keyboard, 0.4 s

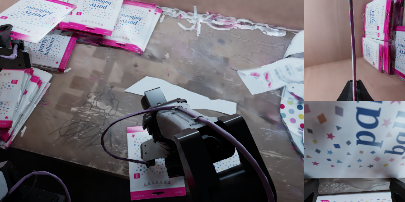R 84 819 276, 29 96 2, -8 1 100, 79. L -322 567 485, 31 35 89, -11 94 -33, 4. Camera 833, 0 88 47, 100 0 0

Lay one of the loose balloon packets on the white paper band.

R> a54 w8 e7 L> x4
